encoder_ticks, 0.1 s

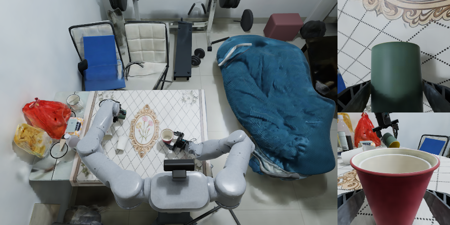R joints -24 -61 -47 -84 67 -44 -16, 387 47 54, 49 84 -22, 86 -51 0, 76. L joints 20 -40 -1 -58 9 2 -50, 563 400 83, 37 6 -93, -92 17 -35, 66. Camera -103 35 1315, 48 0 -88, -1 -100 -1
1774,1353,1513,1091,2814,1543,1866,76,2280,1594,2041,1389,2154,2072,1481,66

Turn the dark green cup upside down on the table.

1774,1353,1513,1091,2814,1543,1866,70,2266,1586,2077,1361,2239,2103,1499,60
